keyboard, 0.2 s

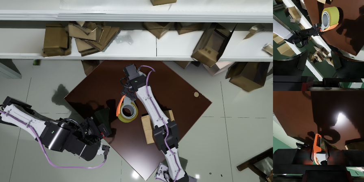R -60 957 262, -26 96 14, 87 29 -40, 33. L -152 763 125, 56 67 48, -64 72 -26, 87. Camera 1039, 0 96 29, 100 0 0

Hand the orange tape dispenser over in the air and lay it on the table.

R> a4 r15 s2 k1 j5 x33 L> d3 s4 i1 e2 j1
